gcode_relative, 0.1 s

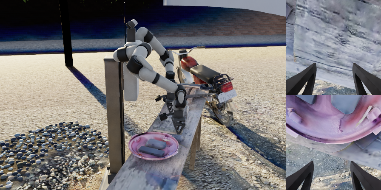R 347 -410 131, 0 1 -100, -12 99 1, 55. L 310 -115 130, -1 0 -100, -12 99 0, 54. Base. Camera 247 -1771 845, -7 94 -34, 100 8 0

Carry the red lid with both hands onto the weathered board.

T1 G91 G1 X0.0 Y0.0 Z0.0 A0.0 B0.0 C0.0 S54.7
T2 G91 G1 X0.0 Y0.0 Z0.0 A0.0 B0.0 C0.0 S53.3
M100 (base) -2.4 -4.4 -0.2
